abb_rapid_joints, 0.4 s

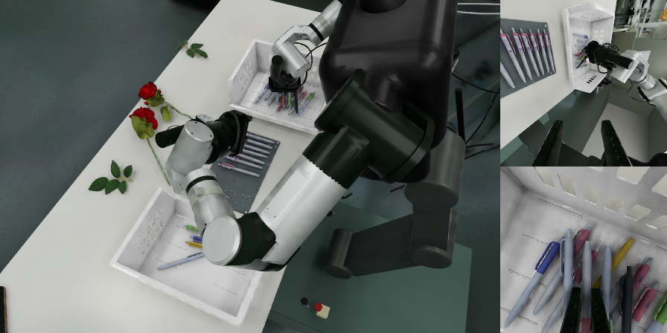R joints -32 -57 55 -93 -26 68 37, 264 -357 34, 12 -32 -94, -94 -35 0, 10. L joints -42 53 -38 -103 109 60 70, 263 39 259, -22 -83 -52, -2 -53 85, 45. Camera 38 609 1007, 19 -52 -84, -94 -35 0
T_ROB_R: MoveAbsJ [-32.3,-56.7,55.1,-93.3,-26.3,68.4,36.8], vmax, fine, tool0;
T_ROB_R: g_MoveTo 9.6;
T_ROB_L: MoveAbsJ [-41.6,53.4,-38.4,-103.0,109.3,59.8,70.2], vmax, fine, tool0;
T_ROB_L: g_MoveTo 44.7;

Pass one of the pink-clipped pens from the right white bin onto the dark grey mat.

T_ROB_R: MoveAbsJ [-32.1,-58.4,54.6,-96.5,-27.0,70.1,37.2], vmax, fine, tool0;
T_ROB_R: g_MoveTo 0.0;
T_ROB_L: g_MoveTo 45.6;
